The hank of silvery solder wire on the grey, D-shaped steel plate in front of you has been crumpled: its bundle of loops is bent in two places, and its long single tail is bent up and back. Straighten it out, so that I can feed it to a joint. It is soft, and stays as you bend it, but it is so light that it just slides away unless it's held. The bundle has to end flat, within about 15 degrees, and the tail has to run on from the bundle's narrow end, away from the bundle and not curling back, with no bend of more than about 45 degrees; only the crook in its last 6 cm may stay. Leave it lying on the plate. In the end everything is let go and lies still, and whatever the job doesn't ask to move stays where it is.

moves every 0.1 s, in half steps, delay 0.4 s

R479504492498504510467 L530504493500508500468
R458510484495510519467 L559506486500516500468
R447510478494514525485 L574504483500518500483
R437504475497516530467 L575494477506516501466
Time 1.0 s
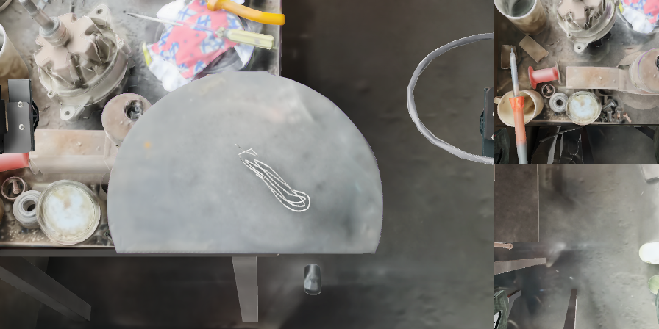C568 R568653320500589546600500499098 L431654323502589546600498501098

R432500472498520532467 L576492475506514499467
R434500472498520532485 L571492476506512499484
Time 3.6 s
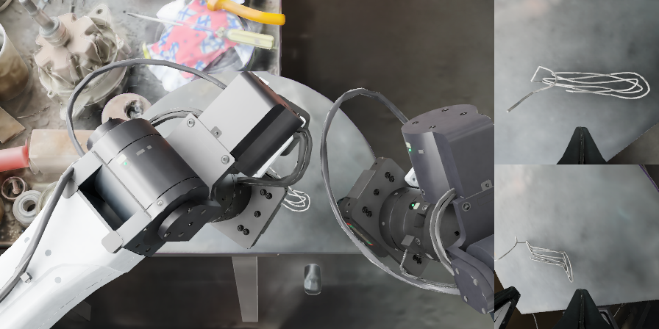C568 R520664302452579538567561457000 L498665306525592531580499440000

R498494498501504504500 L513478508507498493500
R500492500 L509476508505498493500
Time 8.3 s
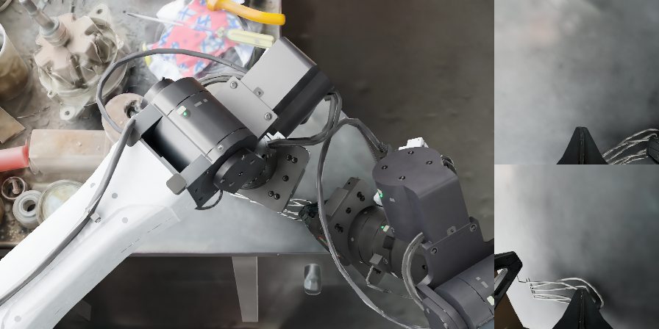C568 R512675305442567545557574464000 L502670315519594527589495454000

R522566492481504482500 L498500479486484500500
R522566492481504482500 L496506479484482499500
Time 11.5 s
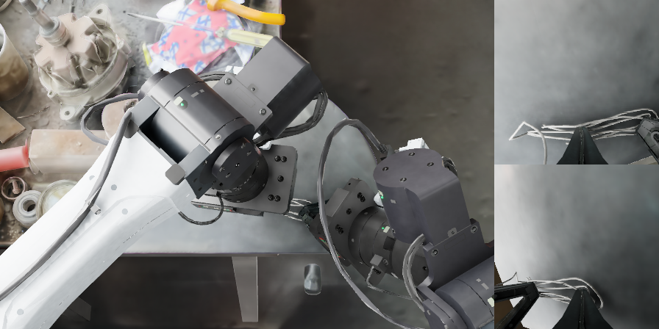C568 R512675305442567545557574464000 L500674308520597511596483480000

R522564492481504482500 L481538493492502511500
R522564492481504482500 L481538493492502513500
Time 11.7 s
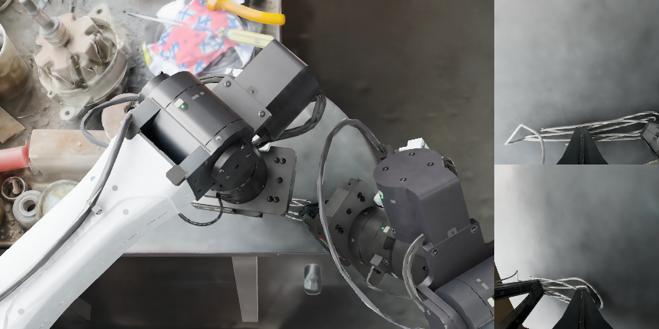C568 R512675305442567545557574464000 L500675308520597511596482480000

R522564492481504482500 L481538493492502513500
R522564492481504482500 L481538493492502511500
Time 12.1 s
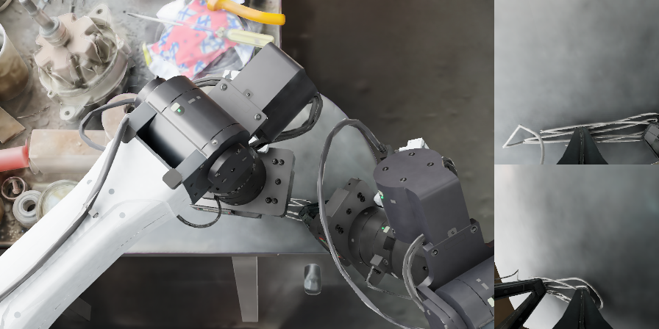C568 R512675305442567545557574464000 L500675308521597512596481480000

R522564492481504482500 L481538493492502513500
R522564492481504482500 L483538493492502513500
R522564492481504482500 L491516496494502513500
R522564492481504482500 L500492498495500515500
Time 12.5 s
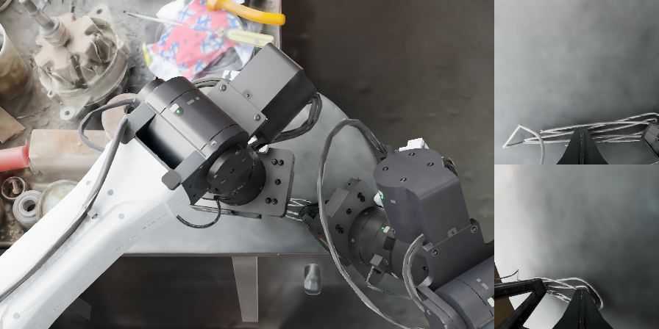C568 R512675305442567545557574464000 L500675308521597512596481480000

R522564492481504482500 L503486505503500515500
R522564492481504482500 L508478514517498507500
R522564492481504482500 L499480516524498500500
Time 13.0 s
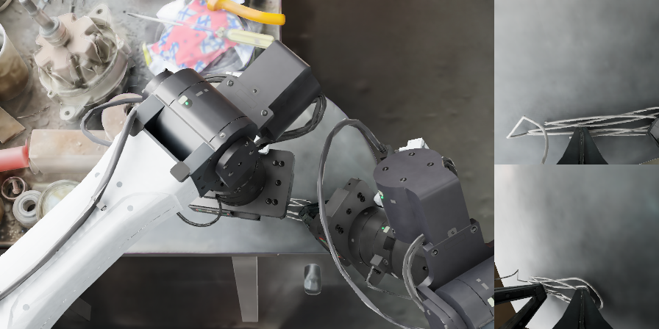C568 R512675305442567545557574464000 L500675306516598508597486480000

R522564492481504482500 L478492519528504491500
R522564492481504482500 L476498522530506491500
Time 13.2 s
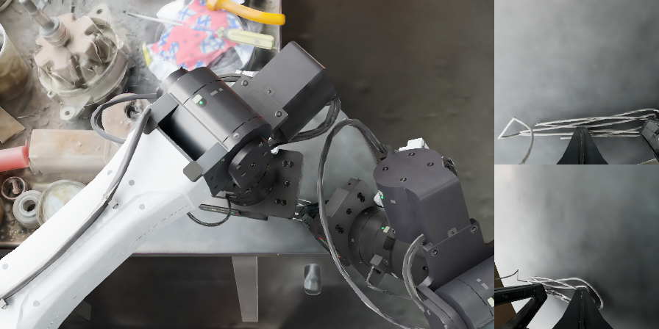C568 R512675305442567545557574464000 L502674308516598513597487478000

R522564492481504482500 L471502523532508491500
R522564492481504482500 L467504525532508493500
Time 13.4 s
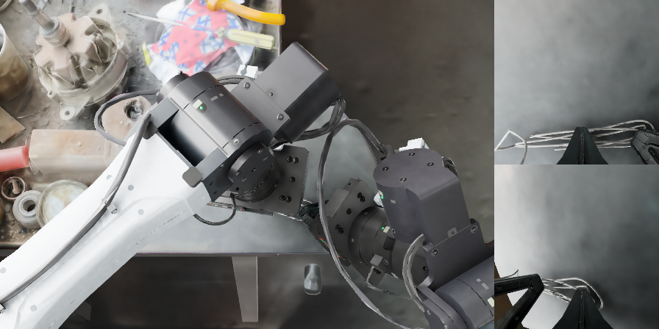C568 R512675305442567545557574464000 L503674309519597518596485478000

R522564492481504482500 L465502524532506493500
R522564492481504482500 L463500524532506493500
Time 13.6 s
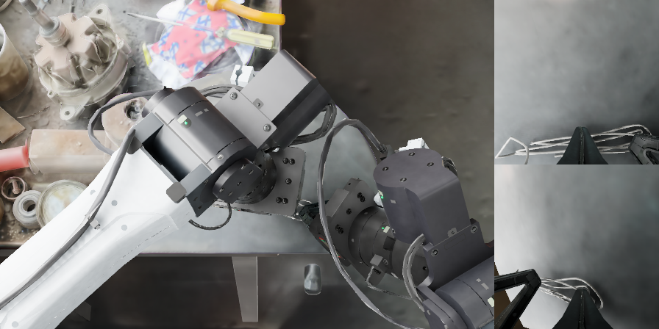C568 R512675305442567545557574464000 L503674311524594525595482475000

R522564492481504482500 L462500522532504491500
R522564492481504482500 L458500519530502491500
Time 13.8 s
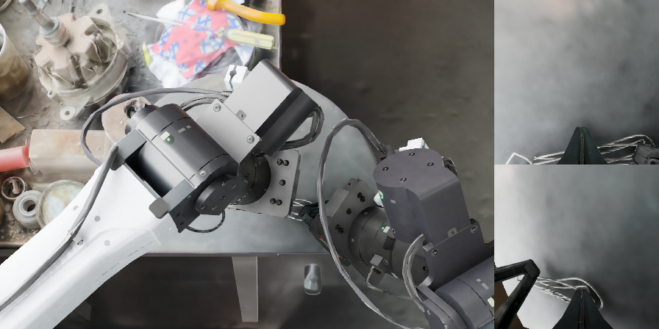C568 R512675305442567545557574464000 L502674313529591531594480473000

R522564492481504482500 L456500517528502489500
R522564492481504482500 L453502514524502488500
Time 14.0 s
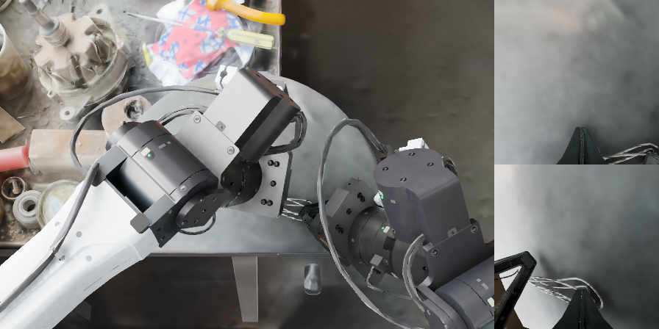C568 R512675305442567545557574464000 L501675315533586538593478470000

R522564492481504482500 L454504510522502490500
R522564492481504482500 L454506506519506493500
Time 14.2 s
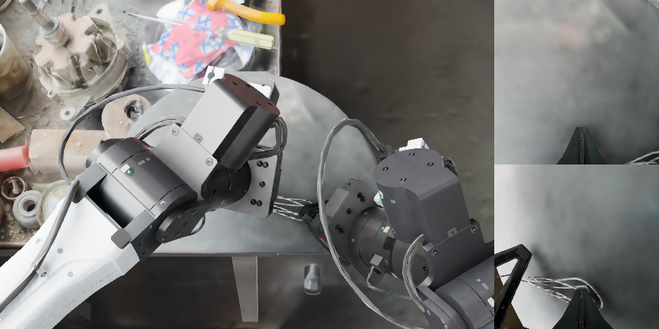C568 R512675305442567545557574464000 L499674318538580547591475467000

R522564492481504482500 L452508506517508495500
R522564492481504482500 L447512501514514502500
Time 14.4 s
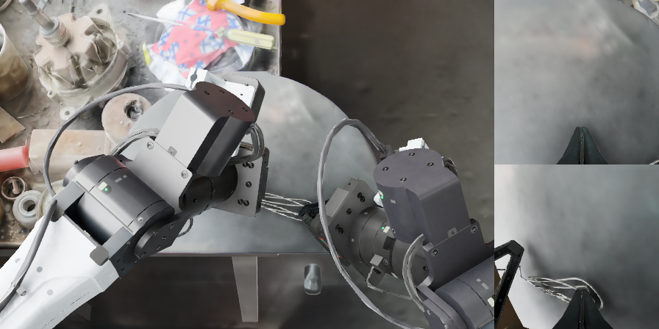C568 R512675305442567545557574464000 L497674319541575551590473466000

R522564492481504482500 L450512495513516508500
R522564492481504482500 L458510495512518512500
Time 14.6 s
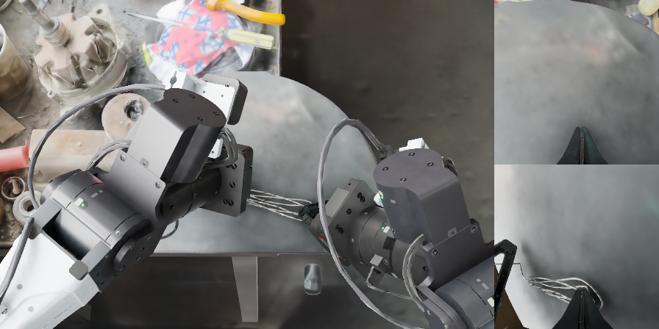C568 R512675305442567545557574464000 L494673320545570555589471465000

R522566492481504482500 L465510492510516510500
R522564492481504482500 L472512489506514509500
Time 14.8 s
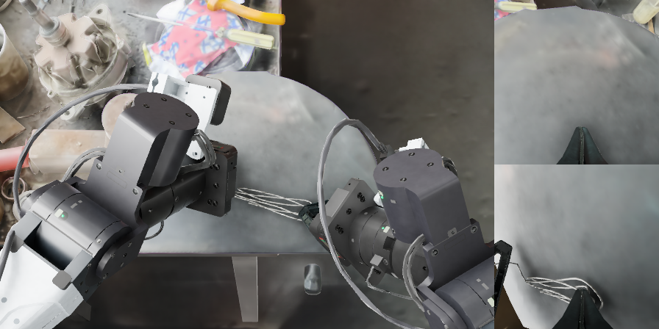C568 R512675305441567545557574464000 L490673321547568556588470463000

R522564492481504482500 L474512487505512507500
R522564492481504482500 L475510490505508505500
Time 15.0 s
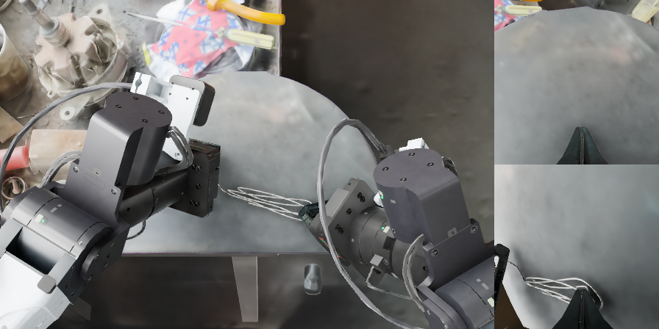C568 R512675305441567545557574464000 L487673322547567557587473460000

R522564492481504482500 L473510491505508505500
R522564492481504482500 L473510491503506505500
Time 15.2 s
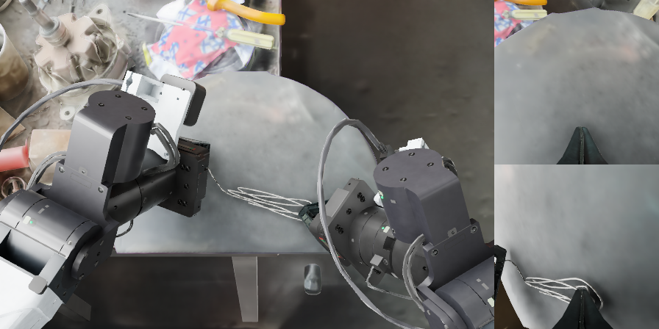C568 R512675305441567545557574464000 L484673321548567556586475456000

R522564492481504482500 L477510492503506505500
R522564492481504482500 L483512493503504505500
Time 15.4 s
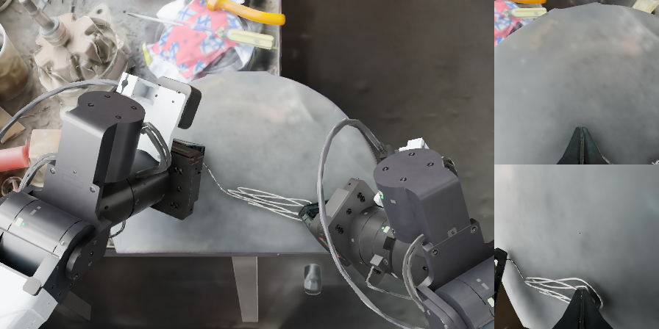C568 R512675305441567545557574464000 L483673321549567556586475455000

R522564492481504482500 L485514493503502505500
R522564492481504482500 L487514494
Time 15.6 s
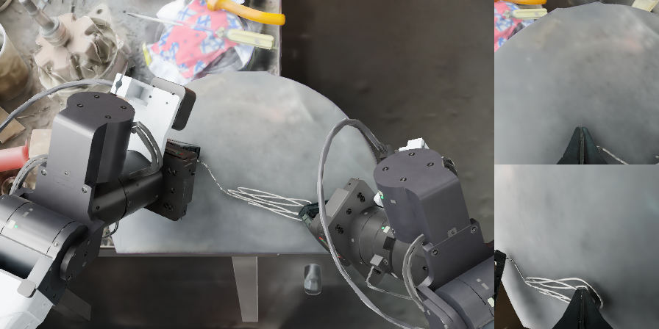C568 R512675305441567545557574464000 L482673321550566556585475453000

R522564492481504482500 L487514496
R522564492481504482500 L487514496
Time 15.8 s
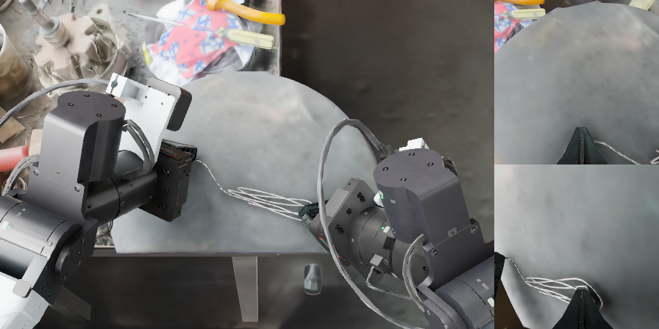C568 R512675305441567545557574464000 L482673321551566555584475452000

R522564492481504482500 L488512498
R522564492481504482500 L492510501
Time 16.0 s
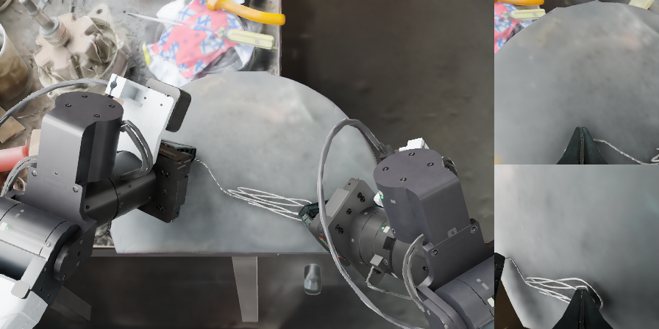C568 R512675305441567545557574464000 L481673320551566555584475452000

R522564492481504482500 L496506501
R522564492481504482500 L496504501
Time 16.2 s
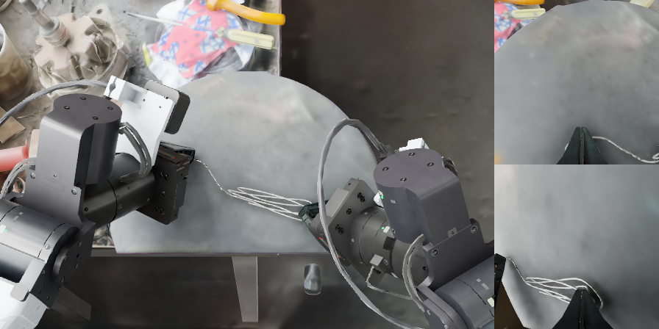C568 R512675305441567545557574464000 L481673320551566555584476451000

R522564492481504482500 L496506501
R513536496481504482500 L500492502
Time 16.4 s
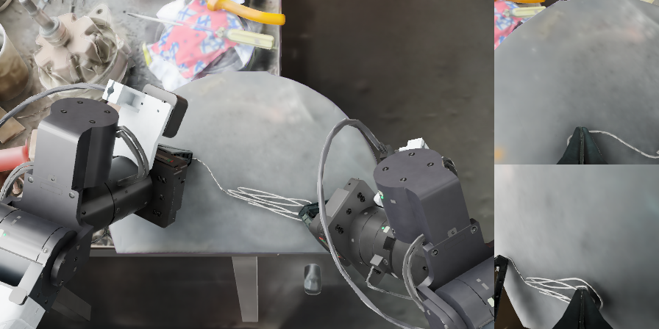C568 R512675305441567545557574464000 L480674320551566555584477451000

R504508499481504482500 L504480501
R497484506483504483500 L506468501
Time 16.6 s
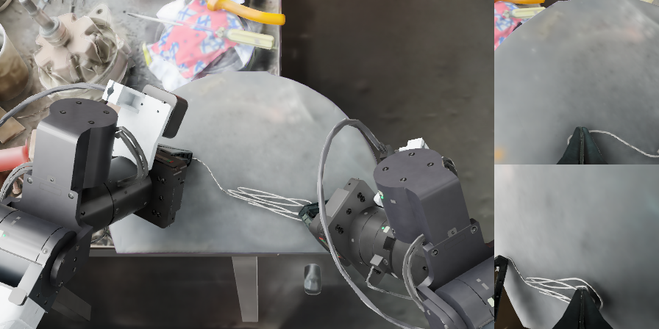C568 R512675305441567545557574464000 L480674320551566556584477451000

R497454506490504488500 L508436499
R501426504497504493500 L510404500
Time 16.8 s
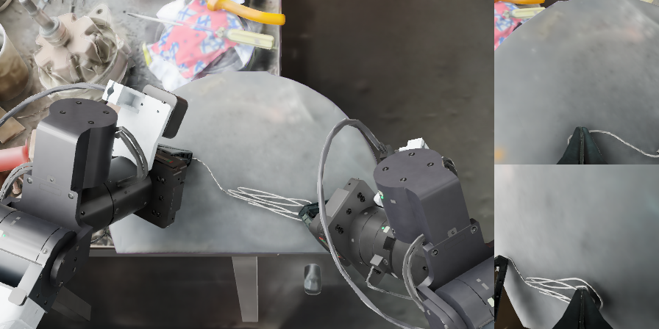C568 R512675305443569544558572463000 L480674319551566555584477451000

R508404501504504501520 L513384498509500495520
R511396498508502503520 L511382494512500492520
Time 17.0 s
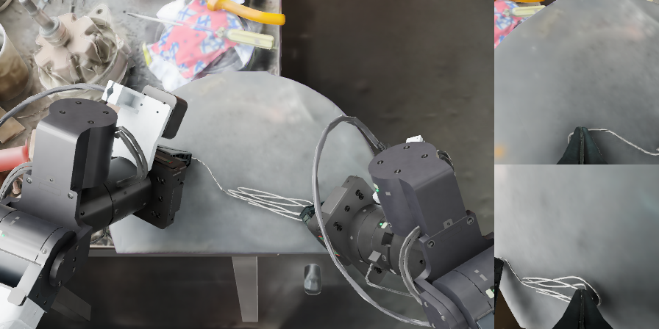C568 R512675304446574540561568459000 L480674319550568554584477451000

R513414496504500503540 L510404490508500491540
R511428498504500501540 L510418490506502491540
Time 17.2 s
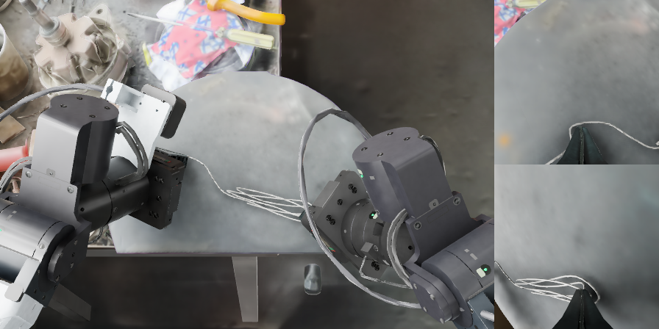C568 R513670303449578537564563455003 L479669318547570553586479453003

R506454501502500500540 L513440494505502493540
R501472504502498500540 L514454498505502493540
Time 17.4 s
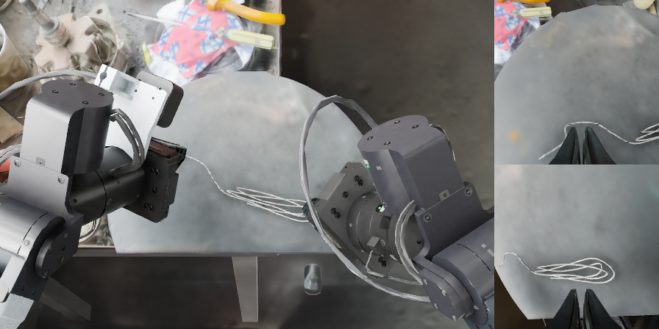C568 R513664302449577538563564456019 L479663318547570554586479453019

R501486506502498500531 L514466500505502493533
R501488506502498500514 L514468500505502493516
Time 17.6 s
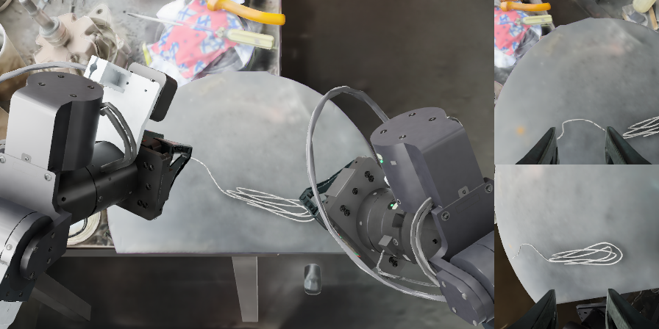C568 R515658301449577539563564455060 L478658316547570555586479453059

R501488504 L514466498505502493500
R499488504 L514466498505502493500
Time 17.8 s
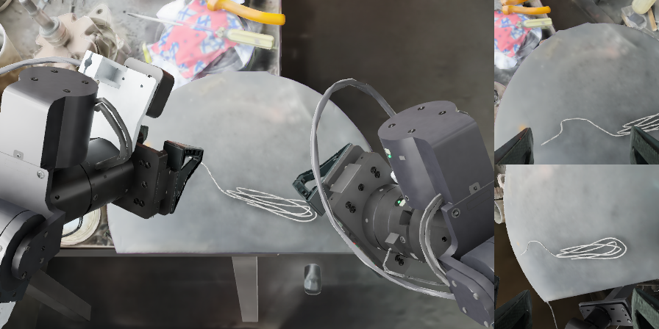C568 R515657301449577539563564456084 L478657316547569555586480453082

R500488502 L512472500503502492500
R500492502 L508484499
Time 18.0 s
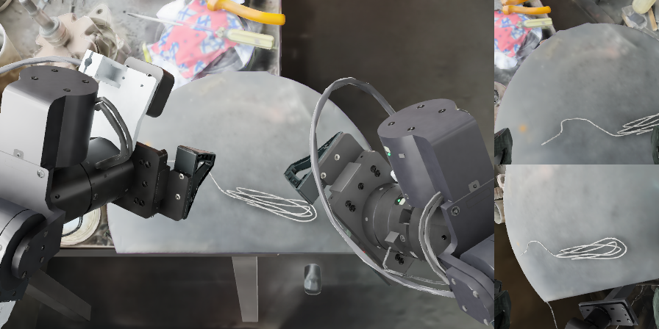C568 R515657302449577539563564455097 L478657316546570555586480453097

R500496500 L504494499
L504498499
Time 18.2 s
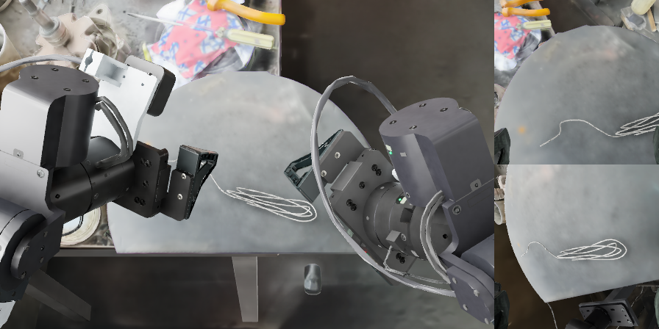C568 R515656302450577539563564456097 L479655316548568556585479452097

L502498498
hold
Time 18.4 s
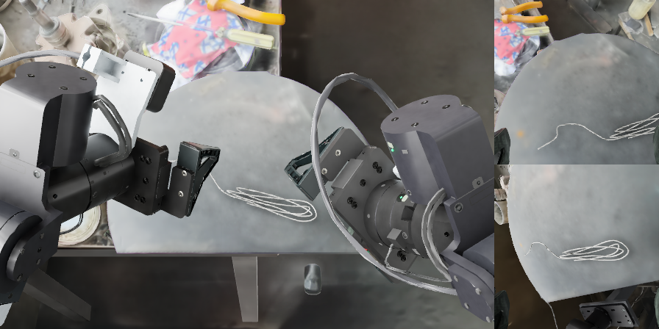C568 R515655302450577540563564456097 L479653317548567556585479452097

hold
hold
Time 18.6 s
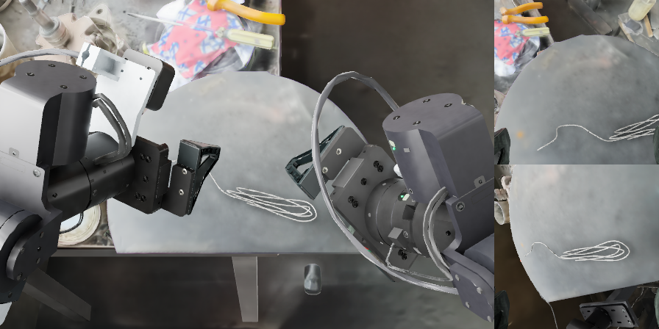C568 R515655302449577540563564457097 L479653317548567556585478453097

hold
hold
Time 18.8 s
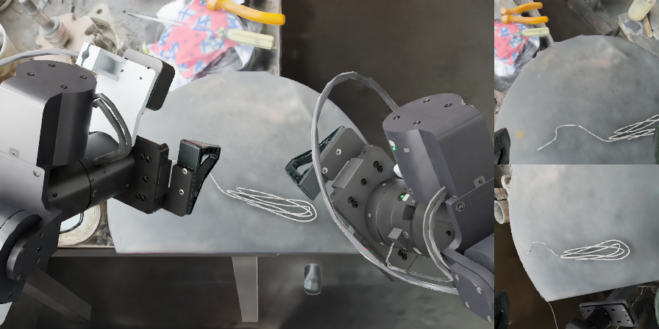C568 R515655302449577539563564457097 L479653317549567556585478452097

hold
hold
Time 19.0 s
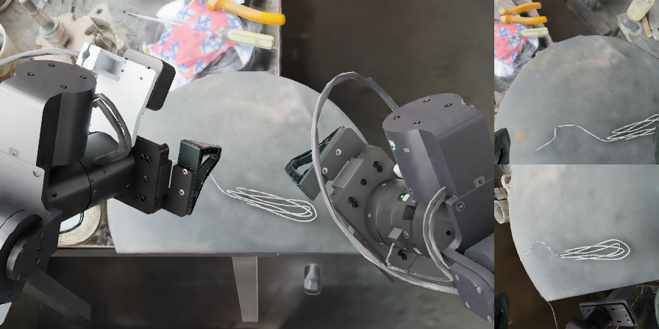C568 R515655302449577539563564457097 L480653317549567556585478452097

hold
hold
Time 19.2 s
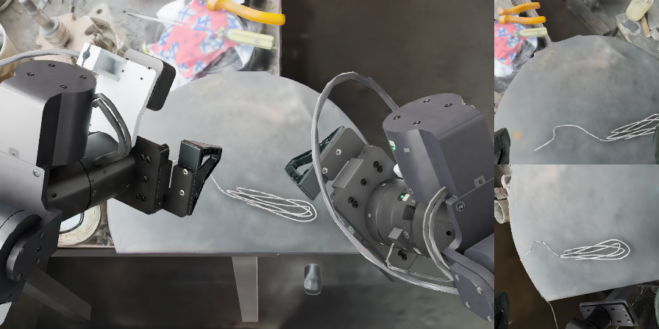C568 R515655302449577539563564457097 L480653317549567556585478452097

hold
hold
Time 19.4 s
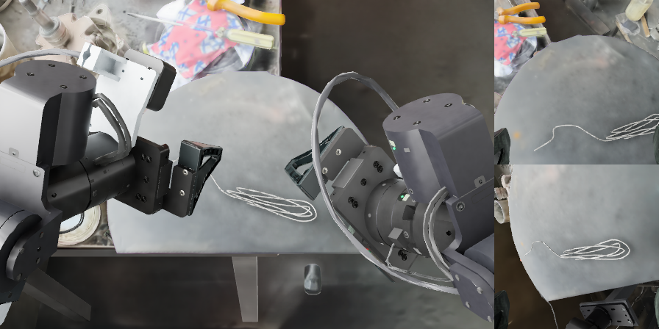C568 R515655302449577539563564457097 L480653316549567556585478452097

hold
hold
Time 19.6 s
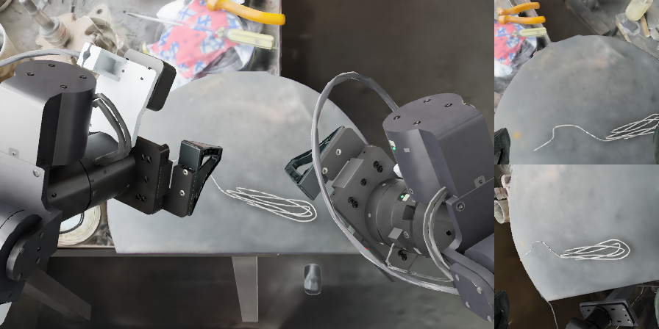C568 R515655302449577539563564457097 L480653316549567556585478452097

hold
hold
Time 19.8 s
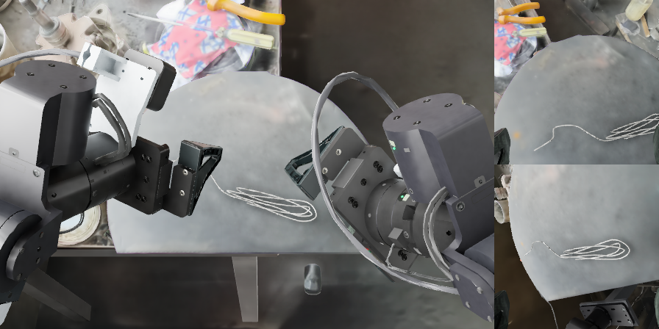C568 R515655302449577539563564457097 L480653316549567556585478452097

hold
hold
